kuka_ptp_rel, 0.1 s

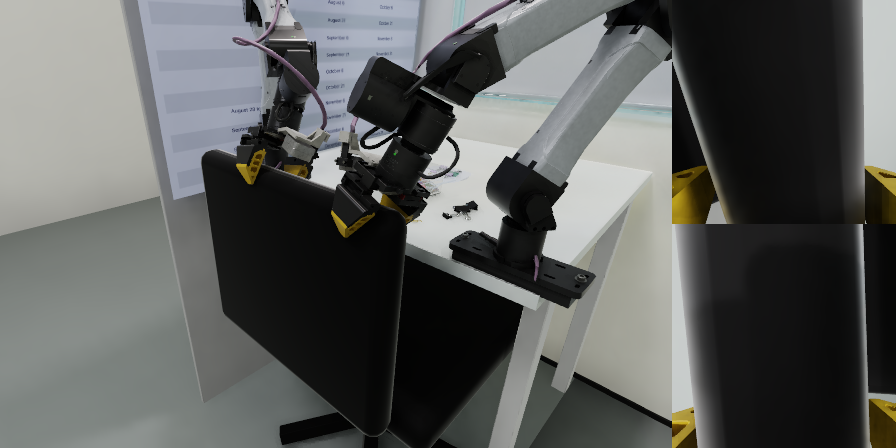R joints 144 60 32 -36 6 57, -180 -159 83, -29 34 -89, 95 -1 -31, 69. L joints -116 80 47 -34 20 -26, -184 68 94, -47 -17 -87, -88 11 46, 72. Camera -556 -500 330, 62 66 -43, 73 -69 0

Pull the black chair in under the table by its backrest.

R: PTP_REL {A1 -1.35, A2 -0.92, A3 -0.33, A4 -0.37, A5 -0.56, A6 -0.90}
R: GRIP(31.5)
L: PTP_REL {A1 1.06, A2 -0.64, A3 -0.45, A4 -0.35, A5 0.29, A6 1.06}
L: GRIP(61.0)
